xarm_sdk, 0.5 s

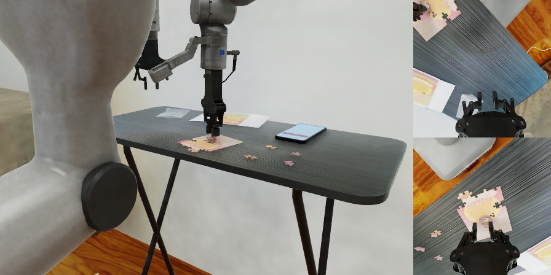R 339 -20 39, 0 0 -100, 54 84 0, 25. L 380 210 120, 0 0 -100, -71 71 0, 23. Camera -292 -451 238, 78 56 -28, 58 -82 0
right.set_servo_cartesian([338.9, -20.0, 38.7, 179.9, -0.3, 147.0])
right.set_gripper_position(299)
left.set_servo_cartesian([379.5, 210.5, 119.9, -180.0, 0.0, -135.0])
left.set_gripper_position(276)

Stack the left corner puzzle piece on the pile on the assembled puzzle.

right.set_servo_cartesian([329.7, -123.2, 49.0, 179.9, 0.3, 179.1])
right.set_gripper_position(279)
left.set_servo_cartesian([379.5, 210.6, 119.9, -180.0, 0.0, -135.0])
left.set_gripper_position(270)
